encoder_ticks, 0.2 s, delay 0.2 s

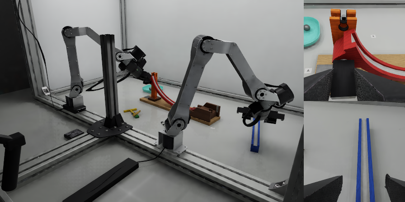R joints -47 106 53 -7 -42 -48, 354 -491 86, 74 21 -64, 26 -97 -1, 52. L joints -37 88 48 -5 -23 -22, 359 116 142, 75 -7 -66, -9 -100 0, 26. Camera -594 -693 500, 72 59 -36, 63 -78 0
1516,3251,2652,1971,1567,1498,52,1630,3050,2589,1994,1782,1799,26

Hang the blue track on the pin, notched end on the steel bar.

1581,3351,2680,2084,1606,1566,50,1630,3050,2589,1994,1782,1799,0
